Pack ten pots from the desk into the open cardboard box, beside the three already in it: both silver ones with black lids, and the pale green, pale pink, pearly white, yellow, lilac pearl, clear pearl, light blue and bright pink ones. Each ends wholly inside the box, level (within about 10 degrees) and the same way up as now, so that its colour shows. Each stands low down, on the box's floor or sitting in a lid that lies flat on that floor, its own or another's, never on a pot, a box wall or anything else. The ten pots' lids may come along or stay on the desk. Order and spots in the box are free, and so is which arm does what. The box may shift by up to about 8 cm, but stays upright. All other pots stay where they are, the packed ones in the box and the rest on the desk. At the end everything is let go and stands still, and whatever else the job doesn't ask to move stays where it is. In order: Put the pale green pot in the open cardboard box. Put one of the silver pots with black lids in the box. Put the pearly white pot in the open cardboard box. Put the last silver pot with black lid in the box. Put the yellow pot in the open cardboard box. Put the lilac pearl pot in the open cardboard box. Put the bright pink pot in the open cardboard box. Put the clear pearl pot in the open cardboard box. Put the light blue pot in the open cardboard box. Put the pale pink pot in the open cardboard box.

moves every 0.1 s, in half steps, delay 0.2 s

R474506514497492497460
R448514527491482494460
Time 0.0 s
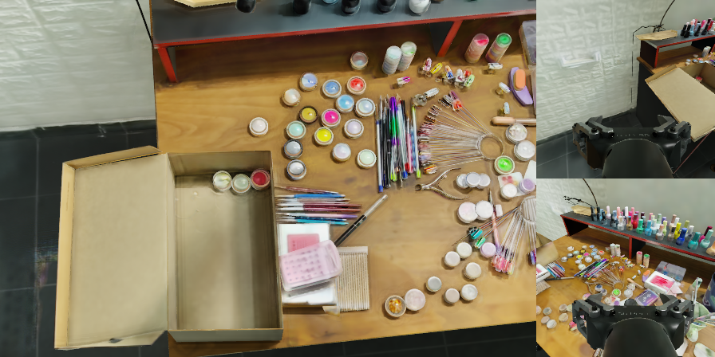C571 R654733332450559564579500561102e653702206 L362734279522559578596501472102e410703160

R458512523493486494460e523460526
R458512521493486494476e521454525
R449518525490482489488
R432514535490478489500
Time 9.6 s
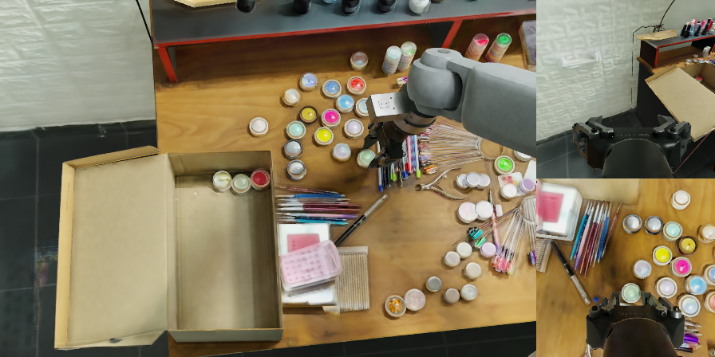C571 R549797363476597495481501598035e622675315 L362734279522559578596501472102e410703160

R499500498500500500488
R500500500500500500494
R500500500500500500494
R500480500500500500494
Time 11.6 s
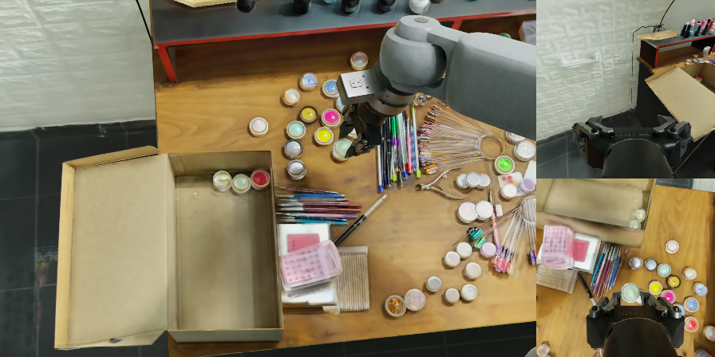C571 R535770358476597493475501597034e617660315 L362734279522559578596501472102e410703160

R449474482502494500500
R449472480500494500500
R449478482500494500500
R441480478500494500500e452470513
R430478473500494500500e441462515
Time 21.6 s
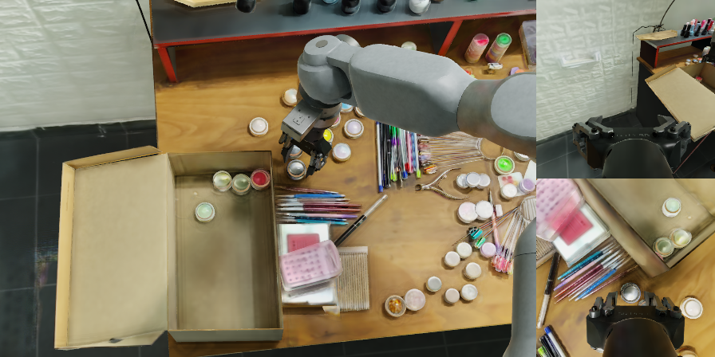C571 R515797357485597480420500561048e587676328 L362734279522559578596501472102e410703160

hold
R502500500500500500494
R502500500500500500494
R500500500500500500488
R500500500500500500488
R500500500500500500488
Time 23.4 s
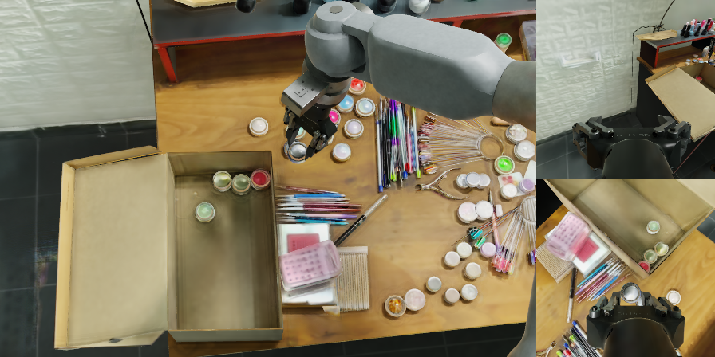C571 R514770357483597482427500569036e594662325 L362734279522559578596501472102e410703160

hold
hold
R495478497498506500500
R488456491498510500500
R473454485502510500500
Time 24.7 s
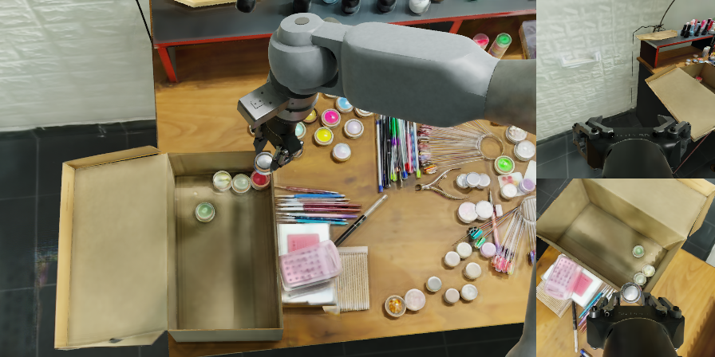C571 R498762347481597486442500581036e589657325 L362734279522559578596501472102e410703160

R460512468498506501500
R469528476500506502500
R466546478500510500500
R461558464496510499500
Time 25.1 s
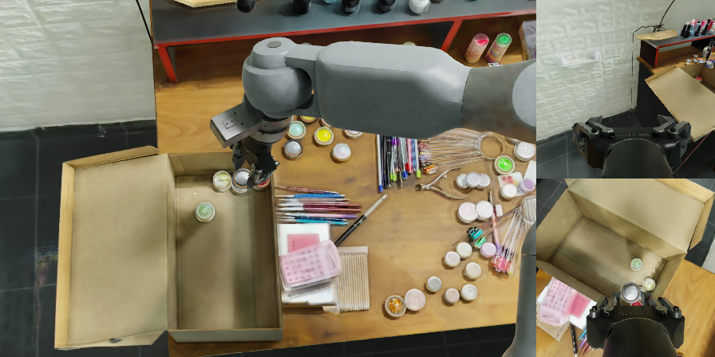C571 R489766342479597488448499585036e583661326 L362734279522559578596501472102e410703160

R470562472498508500500
R483568486e472528506
R488568489498504500500e472522504
R493546494
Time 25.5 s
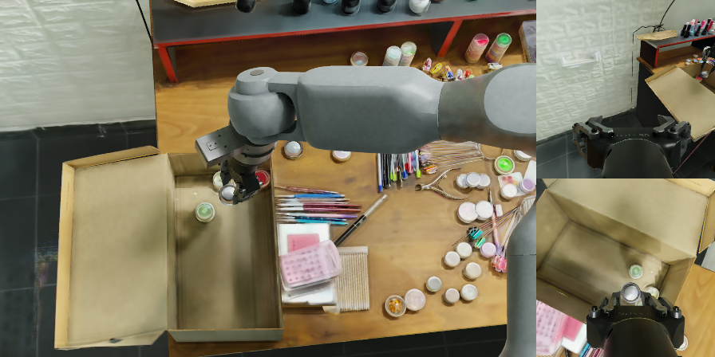C571 R483779337479597489453500588036e579667328 L362734279522559578596501472102e410703160

R497538495
R497536497
R499538496
R497528497e484502500
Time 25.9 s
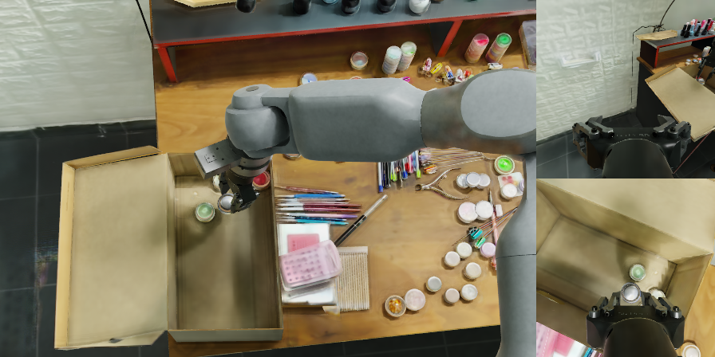C571 R483788336479597489454500589036e575671328 L362734279522559578596501472102e410703160

R496522499e484496500
R498516501
R498512501
R497512497
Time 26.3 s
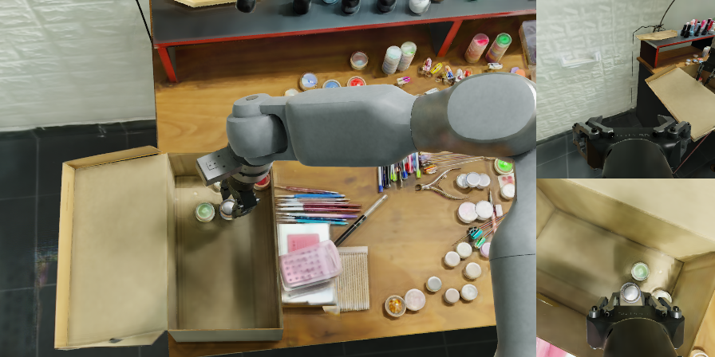C571 R483793337479597489454500589036e573673328 L362734279522559578596501472102e410703160

R497512497
R497512497
R496512499
R496508499e490492500
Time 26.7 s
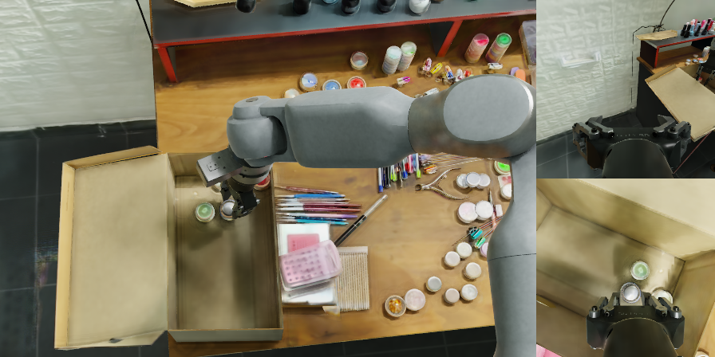C571 R483796336479597488454501589036e572674328 L362734279522559578596501472102e410703160

R496504499e492490498
R498500500
hold
hold
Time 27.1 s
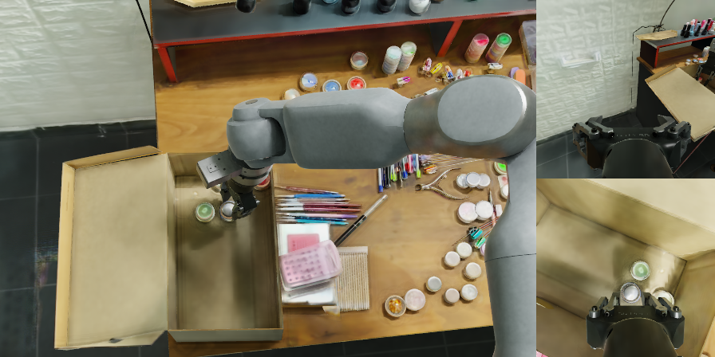C571 R483797336479597488454501589036e571674328 L362734279522559578596501472102e410703160

R499498498500500502514
R499496498500500502514
R500468498500500500510
R500440500
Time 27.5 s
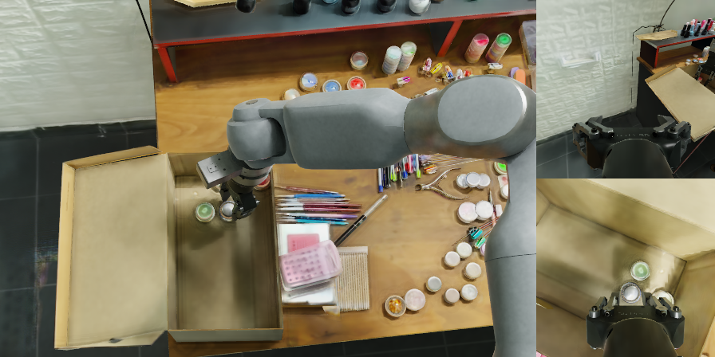C571 R483796336479597488453501588047e572671328 L362734279522559578596501472102e410703160

R501406506
R505388505
R521382517502506500500
R537388525502512500500
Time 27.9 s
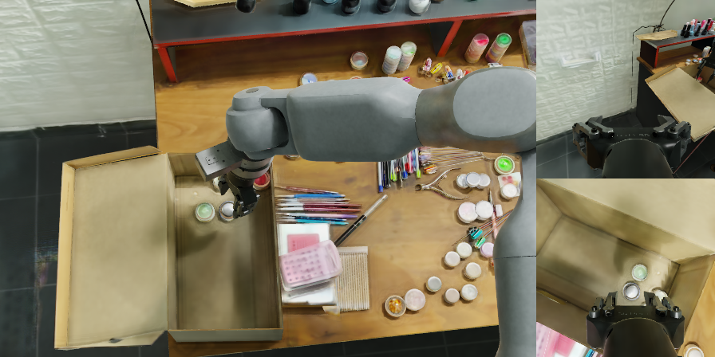C571 R483781336479597488453501588048e576664327 L362734279522559578596501472102e410703160

R550424530500514500500
R554452531500512502500e544450480
R561468531500510500500e540452479
R541478526502506499500
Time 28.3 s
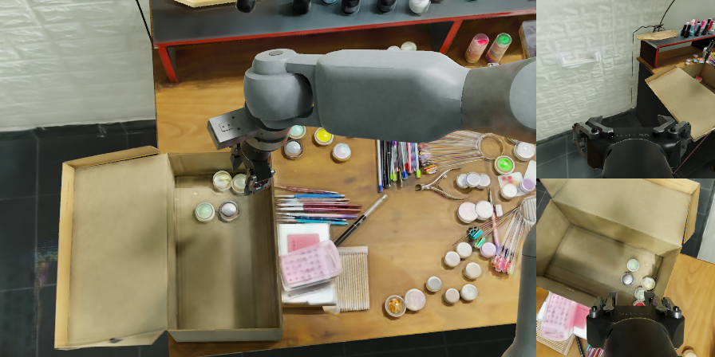C571 R494764342477597490462501592048e585652323 L362734279522559578596501472102e410703160

R542490522500508500500
R554498525500510500500
R567498536500512500500e537476482
R544498523500508500500e514472485
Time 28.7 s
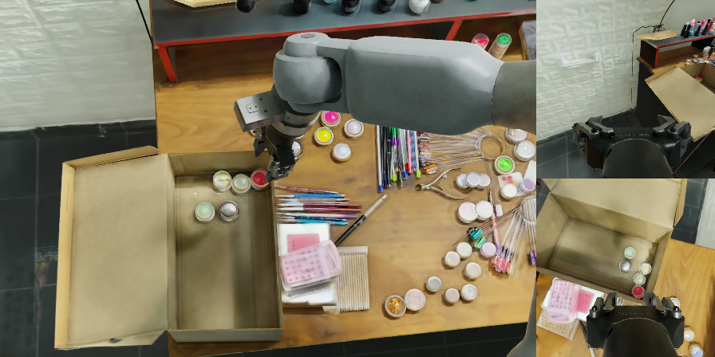C571 R502762347477597492467500594048e591647321 L362734279522559578596501472102e410703160

R547504527500508500500
R555510529500510500500
R567516538500514500500
R544510525500510500500e514490491
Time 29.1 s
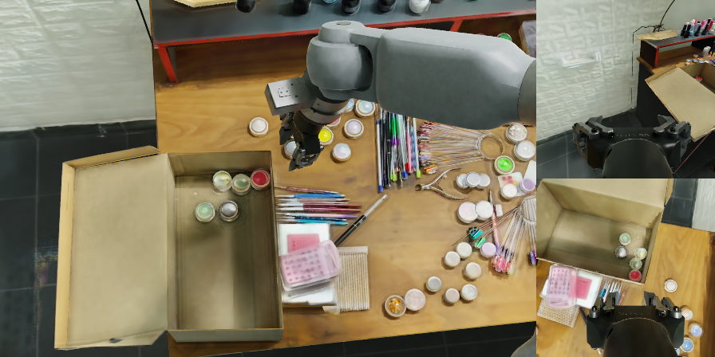C571 R513763353477597493473501596048e596645319 L362734279522559578596501472102e410703160

R542518524500508500500e508492494
R548524530502508500500
R560532535502512500500
R542526520500510500500
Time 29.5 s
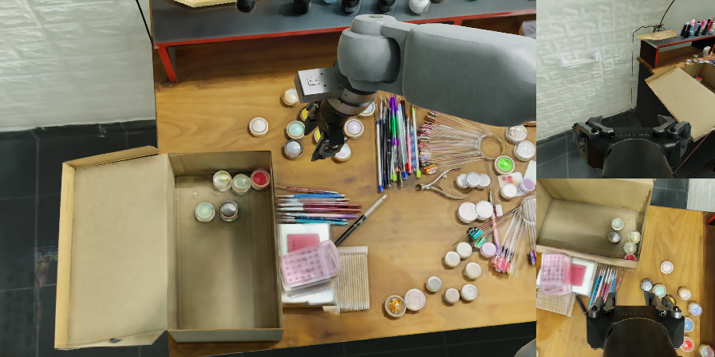C571 R522767358476597495479500598048e600645318 L362734279522559578596501472102e410703160

R535534516498508500500
R536544521500508500500e504520507
R545554525500510500500e507524506
R533538516500508500500
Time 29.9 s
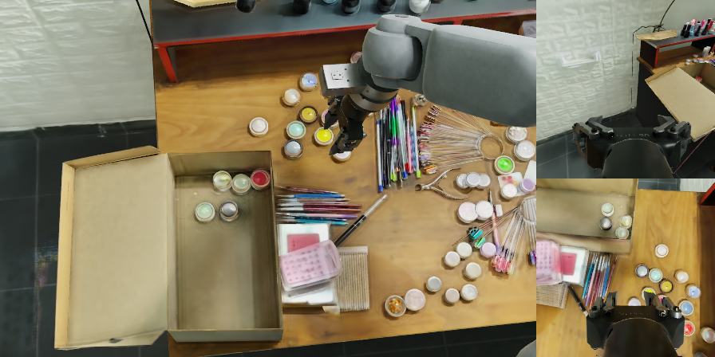C571 R532775364476597497486500599048e604649318 L362734279522559578596501472102e410703160

R519536508
R507536504500504500500
R508538502
R506530501
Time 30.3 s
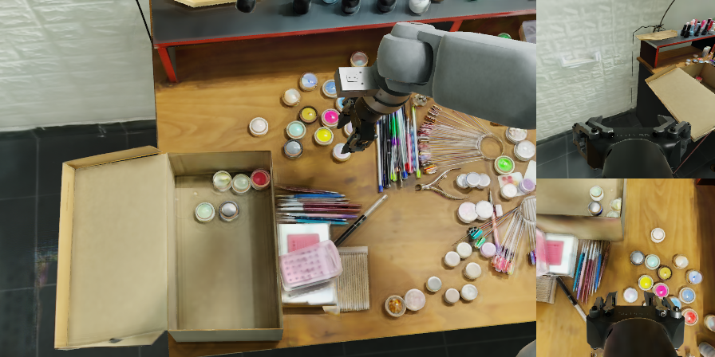C571 R535783366476597498490500599048e604653319 L362734279522559578596501472102e410703160

R504524501
R504520501500502500500
R501516502
R502512500
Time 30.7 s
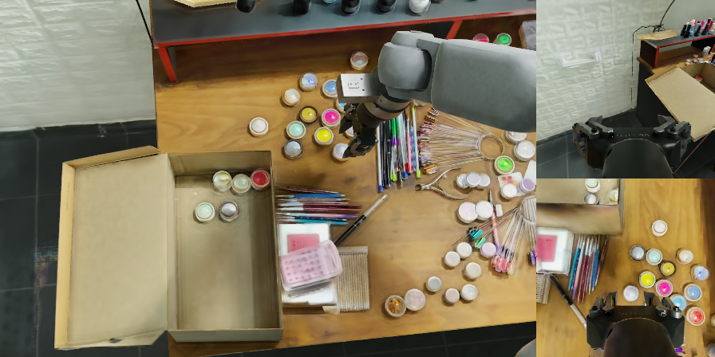C571 R536787366476597498491500600048e604656320 L362734279522559578596501472102e410703160

R502512500
R500512500
R502514500
R500508500
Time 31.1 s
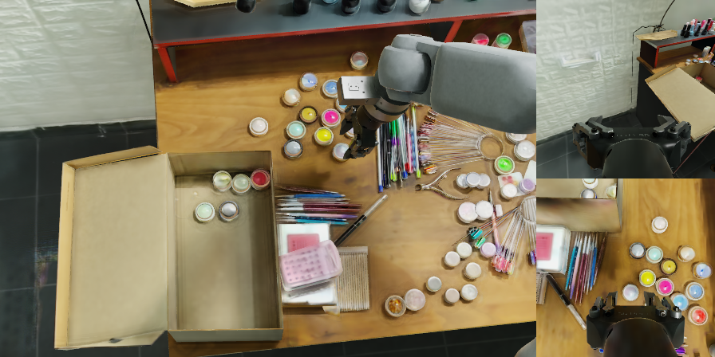C571 R537789366476597498491500600048e604657321 L362734279522559578596501472102e410703160

R500504500
hold
hold
hold
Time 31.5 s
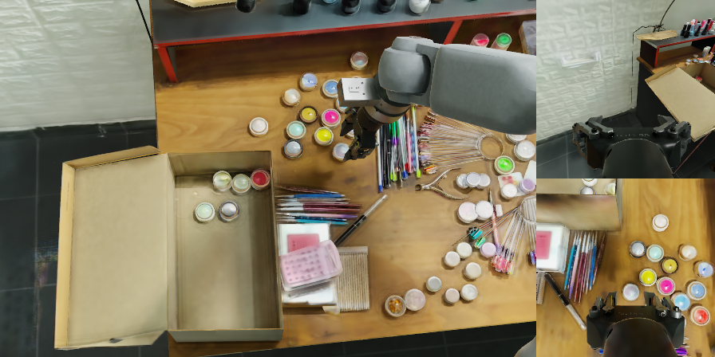C571 R537790366476597498491500600048e604658321 L362734279522559578596501472102e410703160

R500512500
R500520502
R500522498
R502516500
R500514500
R500512500
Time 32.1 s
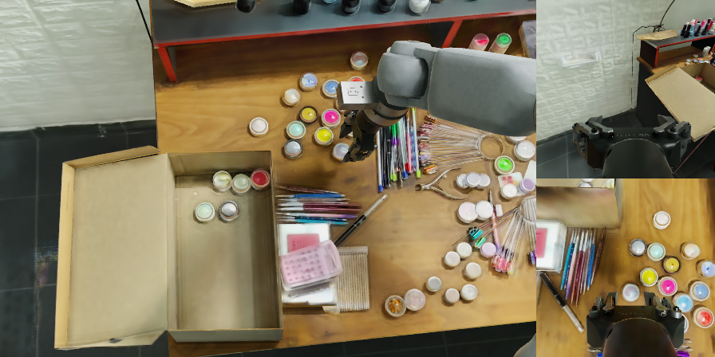C571 R537794366476597498491500600048e603660322 L362734279522559578596501472102e410703160

R500512500
R502512500
R502512500
R500508500
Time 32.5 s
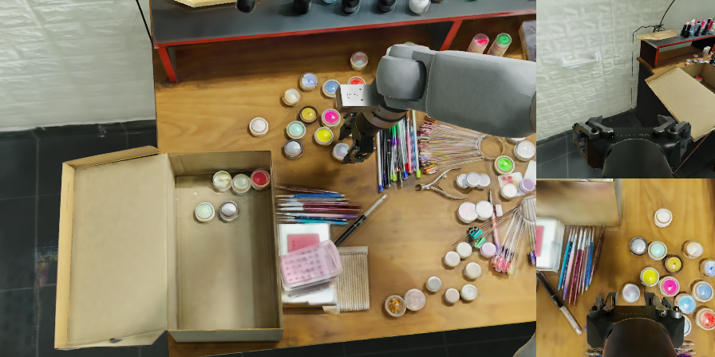C571 R537796366476597498491500600048e602662322 L362734279522559578596501472102e410703160

hold
hold
hold
hold
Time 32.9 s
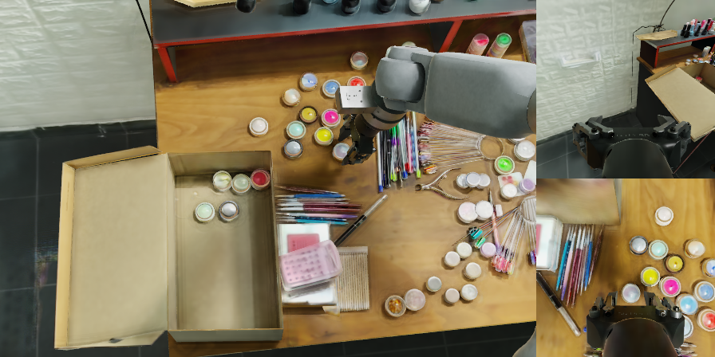C571 R537797366476597498491500600048e602663323 L362734279522559578596501472102e410703160

R502500500500502500494
R500500500500502500494
R500500498498502500488
R502500499498500500488
R502500499500500500488
R500500500500500500488
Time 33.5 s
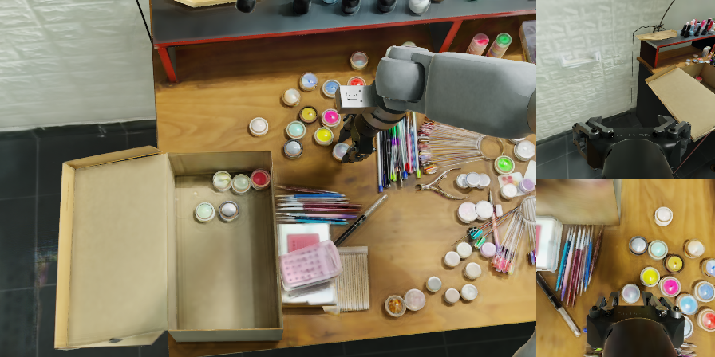C571 R537797366476597498492500600036e602663323 L362734279522559578596501472102e410703160

R500500500500500500488
R500500500500500500494
R500500500500500500494
R500482500500500500494
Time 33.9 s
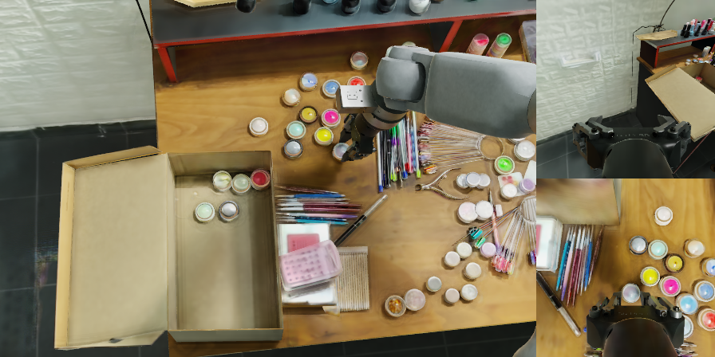C571 R537797366476597498492500600033e602662322 L362734279522559578596501472102e410703160

R500464500500500500504
R496436501500496500500
R490420498500492500500
R478414491502488500500
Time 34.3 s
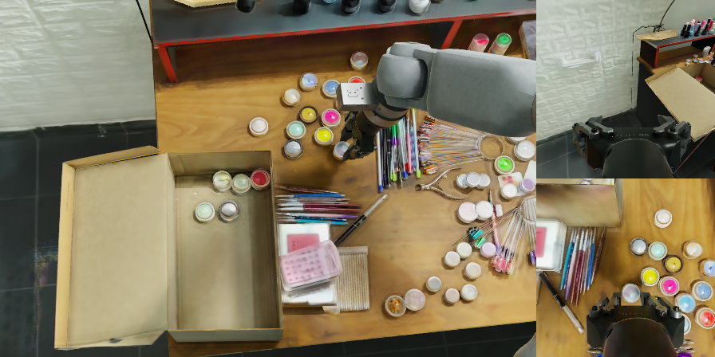C571 R537789365476597496490501599033e603657321 L362734279522559578596501472102e410703160

R467416482502484500500
R453424473502482500500
R443430470502480500500
R464460479500486500500
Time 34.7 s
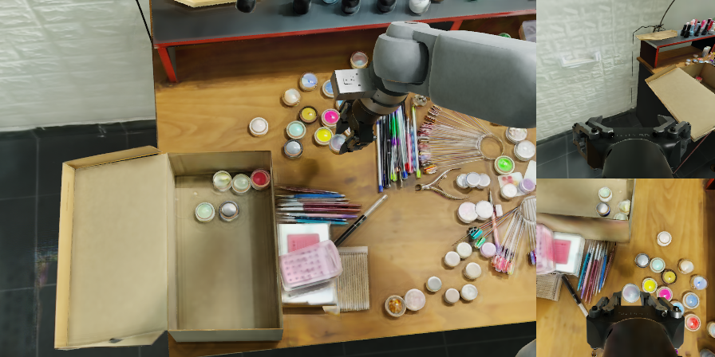C571 R531775362476597495481501598033e603650319 L362734279522559578596501472102e410703160

R487484495e502498499
Re508506500
hold
hold
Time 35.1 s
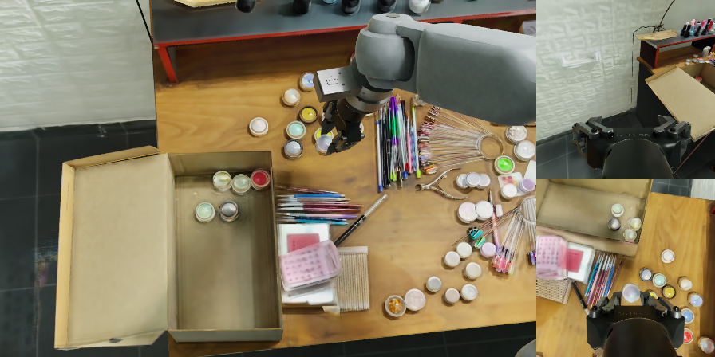C571 R527770359477597493475501597033e601646318 L362734279522559578596501472102e410703160

hold
R477484486500494502500
R455470471500486502500
R458470476502486500500
R455476475502486500500
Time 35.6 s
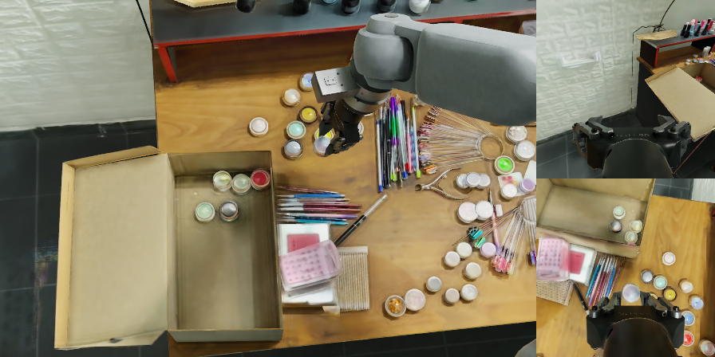C571 R523768357477597492471501596033e600645318 L362734279522559578596501472102e410703160

R448478467500482500500
R437476461500480500500
R460484478502486500500
R458490476502486500500
